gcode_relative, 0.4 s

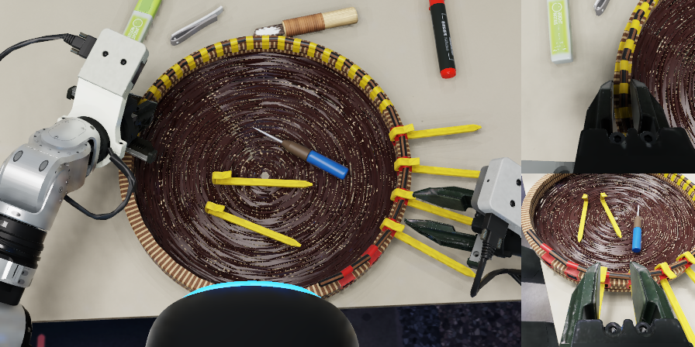R 256 -153 95, 32 87 -37, 94 -34 2, 25. L 396 140 46, 67 -32 -67, -43 -90 0, 14. Camera -2 0 864, 36 1 -93, 1 -100 -1

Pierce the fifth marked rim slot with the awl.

T1 G91 G1 X40.2 Y40.6 Z-7.2 A-6.2 B2.7 C2.3 S25.6
T2 G91 G1 X-14.8 Y7.3 Z0.4 A0.2 B0.0 C5.8 S0.0
